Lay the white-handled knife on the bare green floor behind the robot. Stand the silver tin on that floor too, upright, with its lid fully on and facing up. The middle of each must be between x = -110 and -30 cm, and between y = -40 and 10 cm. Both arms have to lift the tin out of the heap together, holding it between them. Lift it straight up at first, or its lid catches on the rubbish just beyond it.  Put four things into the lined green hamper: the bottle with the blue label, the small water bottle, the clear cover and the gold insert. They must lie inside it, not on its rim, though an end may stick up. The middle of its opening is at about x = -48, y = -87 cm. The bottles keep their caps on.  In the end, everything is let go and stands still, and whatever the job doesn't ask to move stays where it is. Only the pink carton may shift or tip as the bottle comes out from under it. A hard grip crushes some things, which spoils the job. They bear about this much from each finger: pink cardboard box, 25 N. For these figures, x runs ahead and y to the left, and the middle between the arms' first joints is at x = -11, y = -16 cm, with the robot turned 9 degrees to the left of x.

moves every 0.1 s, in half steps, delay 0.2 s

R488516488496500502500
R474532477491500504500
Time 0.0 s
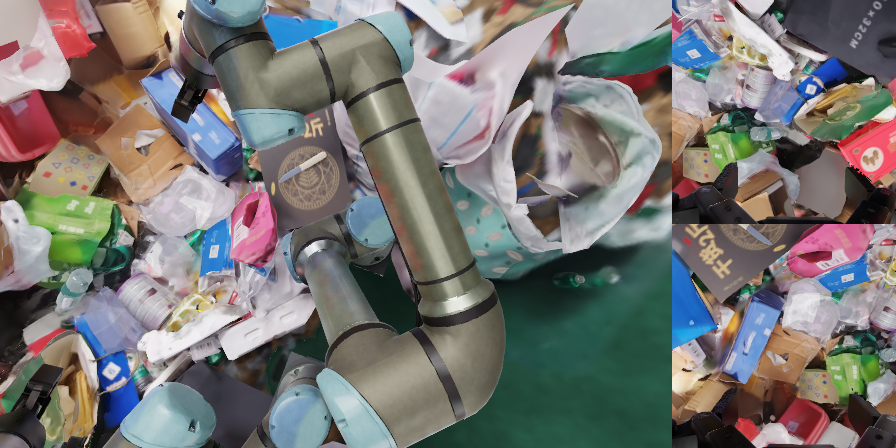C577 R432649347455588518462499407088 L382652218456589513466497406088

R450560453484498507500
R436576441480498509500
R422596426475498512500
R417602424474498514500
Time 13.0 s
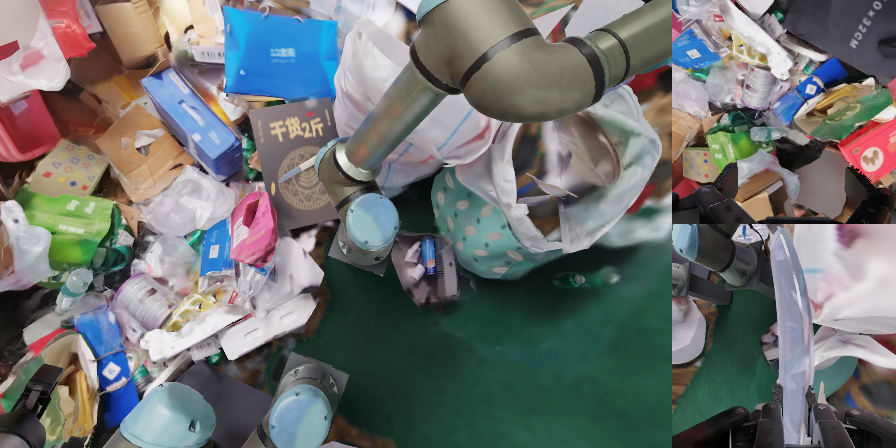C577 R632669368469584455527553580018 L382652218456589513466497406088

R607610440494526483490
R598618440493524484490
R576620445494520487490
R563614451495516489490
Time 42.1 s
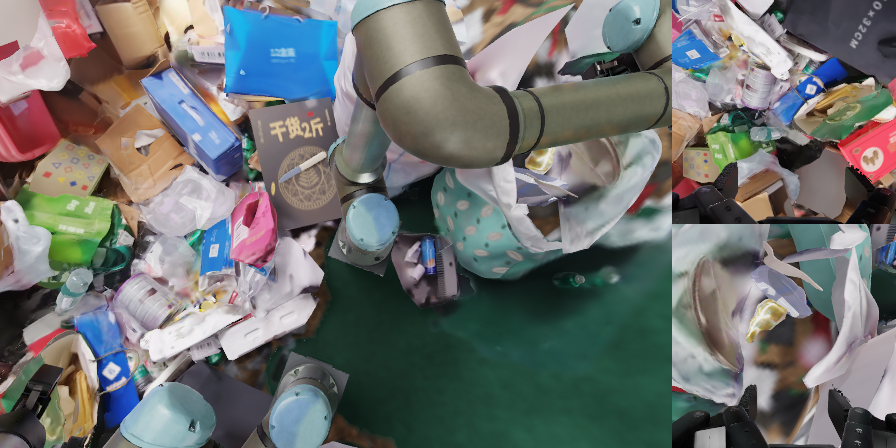C577 R635681374504599514402507479060 L382652218456589513466497406087

R313464544495470498500
R311472544496470500500
R307484540496470500500
R306488538496468500500
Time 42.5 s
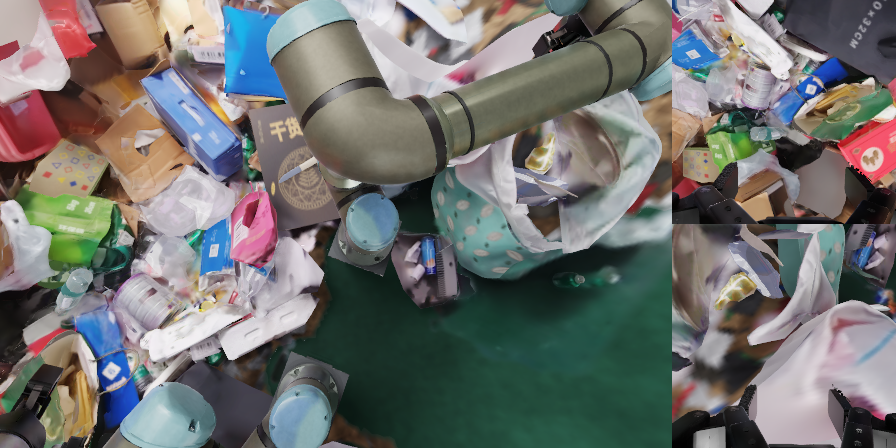C577 R603670382502599512408507461060 L382652218456589513466497406087

R306496532496468500500
R306498527496470500500
R306502518496470500500
R304506513496470500500
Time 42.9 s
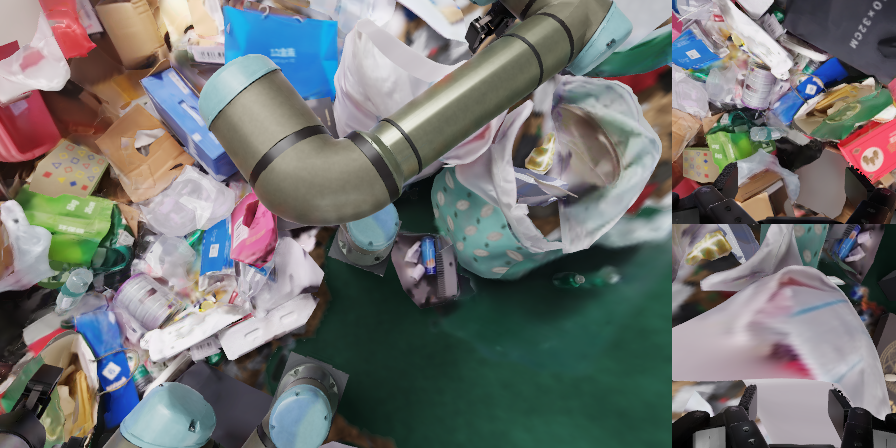C577 R568668389500600510418506444060 L382652218456589513466497406087

R303510502496468500506
R304514495496468500506
R306518481497468499507
R307522472496468502500
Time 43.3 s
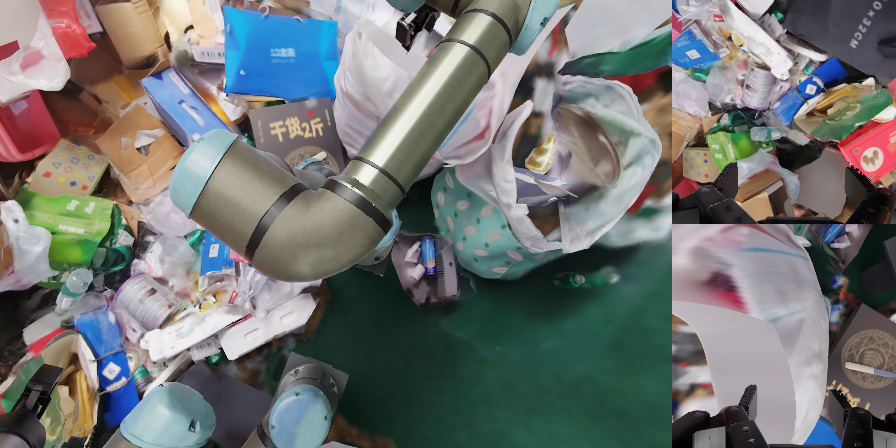C577 R533670391499600507430504429063 L382652218456589513466497406087

R309526457496468502500
R312528449496468502500
R315534437498470501500
R321536430498470501500
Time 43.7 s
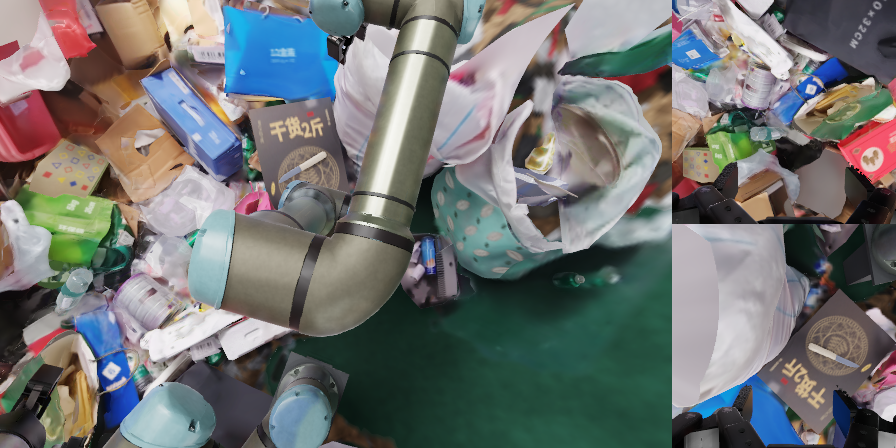C577 R498674386497600504446502416067 L382652218456589513466497406087

R326540421498470501500
R328542418496468502500
R329546413496468502506
R330548411496468502506
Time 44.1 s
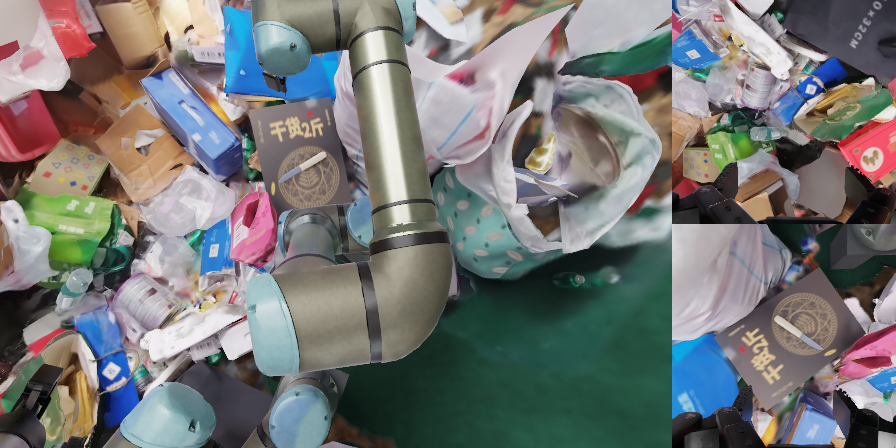C577 R466680373496600503463501407067 L382652218456589513466497406087

R332550407499470503507
R336550406499470503500
R337552403497470503500
R337552403496470502500
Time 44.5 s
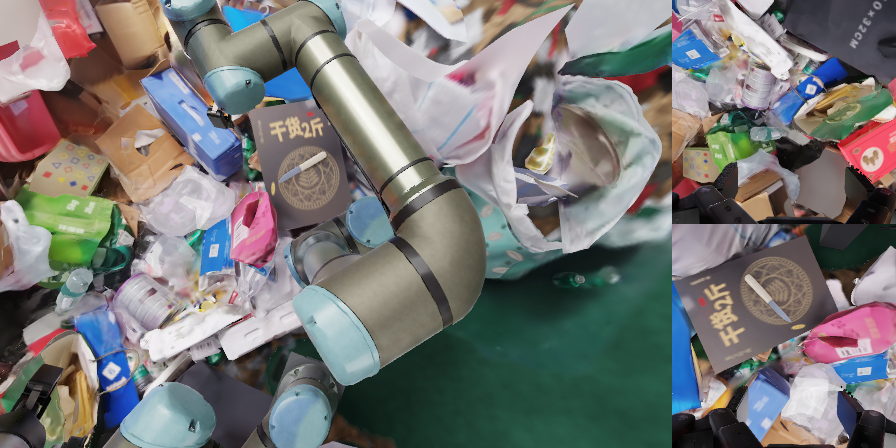C577 R435688357494600500482499402074 L382652218456589513466497406087

R337554403497470503500
R337554403499470503500
R339556402499470503505
R339558402499470503505
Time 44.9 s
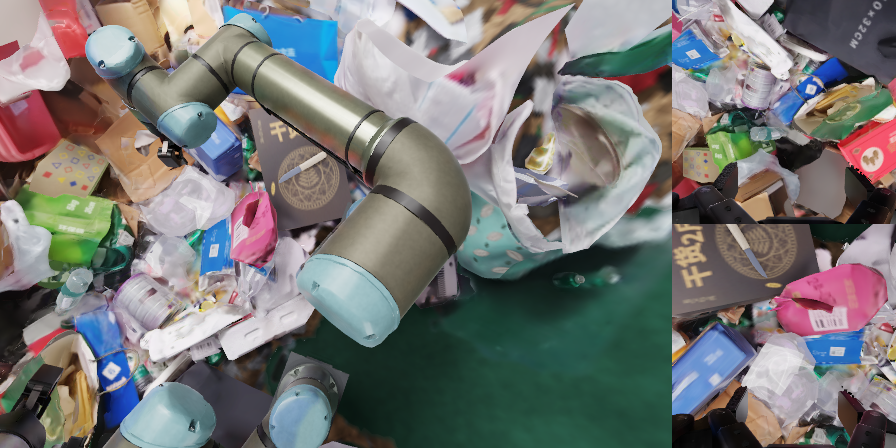C577 R406698340492600497500497400074 L382652218456589513466497406087

R339562402499470503506
R341562401500470504500
R341564401500470504500
R342566400498470505500
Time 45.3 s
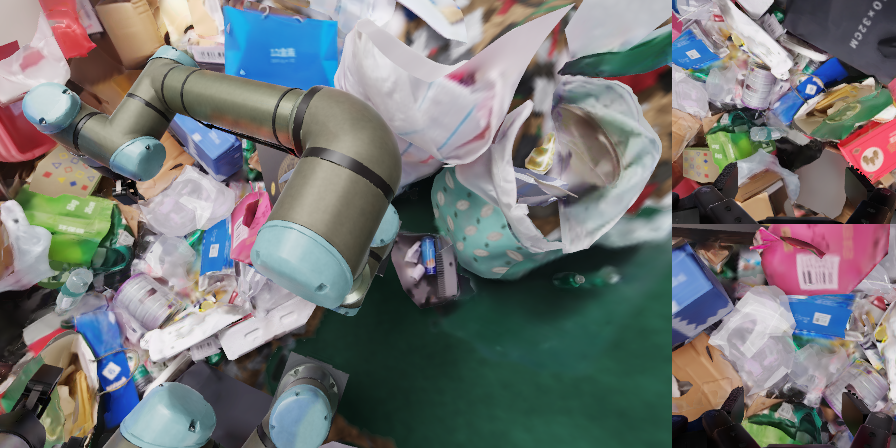C577 R377708322491599495519497402079 L382652218456589513466497406087

R343572402497470503500
R348576402499470503500
R348582402500472504500
R350586402500472504500
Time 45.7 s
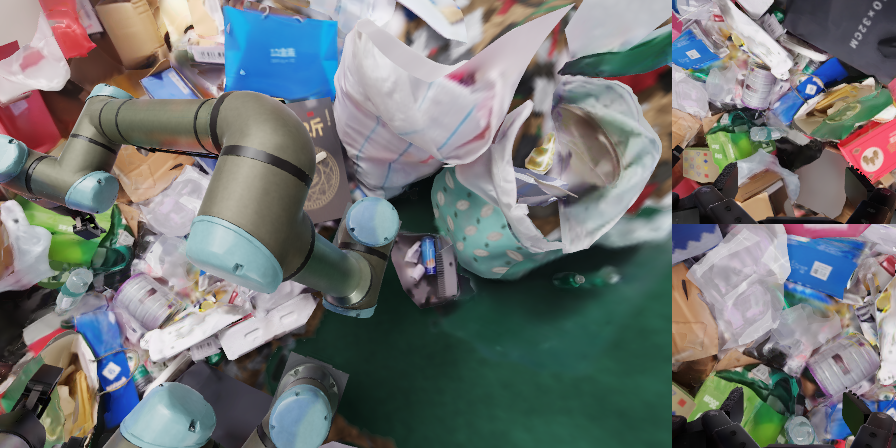C577 R348720305489599493537497407080 L382652218456589513466497406087

R354594406500474504500
R357602407500472504500
R371614416500476504500
R383620422500478504500
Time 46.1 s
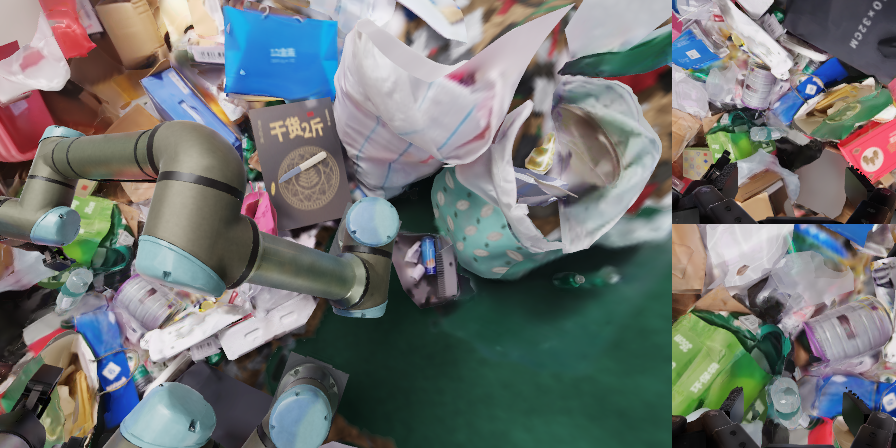C577 R321736288488599491553499415080 L382652218456589513466497406087

R414614442501486502500
R436604457500490500500
R467580476
R480566485500496500500
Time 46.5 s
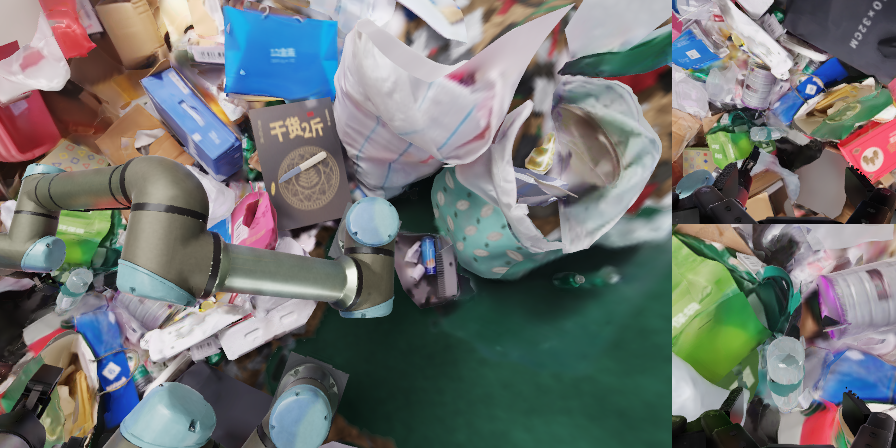C577 R302756275487598489563500422080 L382652218456589513466497406087

R494536492
R498518496
hold
hold
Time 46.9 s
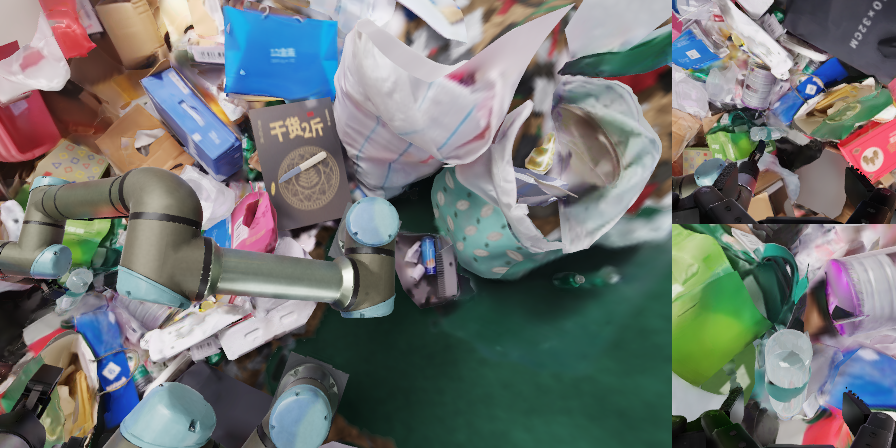C577 R298766273487598489564500423080 L382652218456589513466497406087

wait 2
R496520495
R492542493
R486566489
R486574489
R486580489
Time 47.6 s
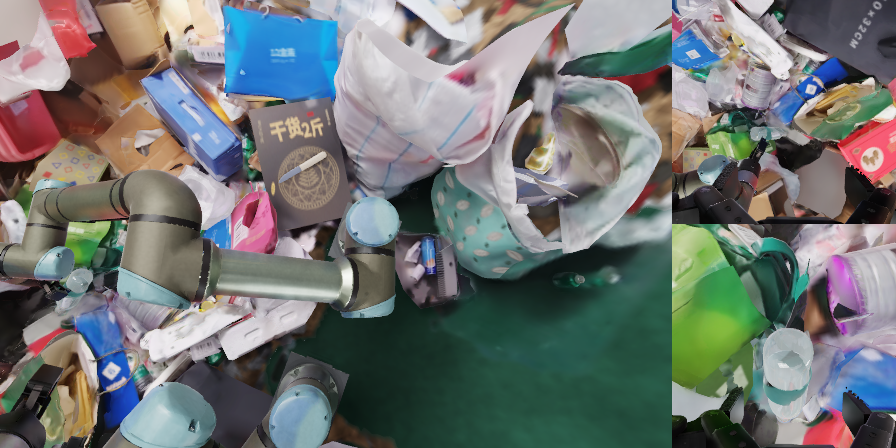C577 R297770272487598489564500423080 L382652218456589513466497406087

R488580488
R490564492
R492550493
R496534495
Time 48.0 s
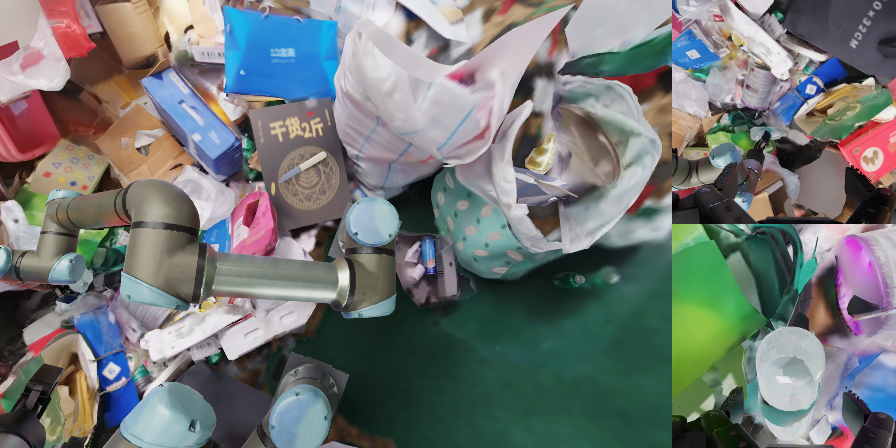C577 R295784270487598489564500423080 L382652218456589513466497406087

R497530497
R497518499500500500460
R497512499500500500460
R500506500500500500460
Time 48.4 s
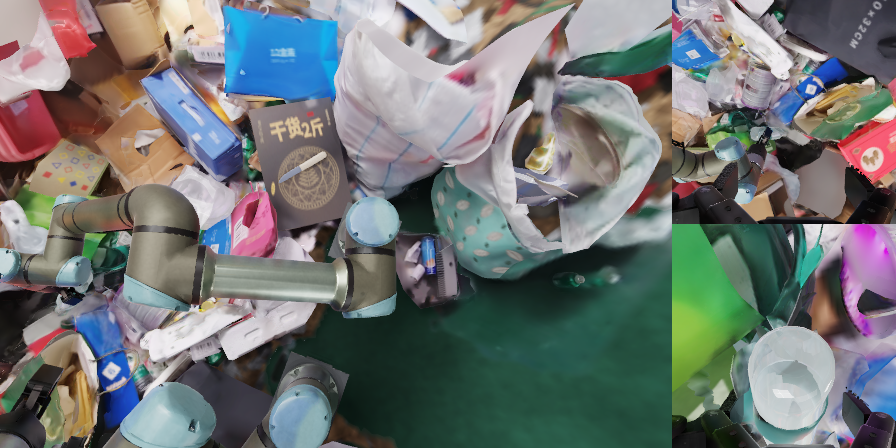C577 R294790269487598489564500423080 L382652218456589513466497406087

R500504500500500500460
R502504499500500500460
R502504499500500500460
R502502499500500500460
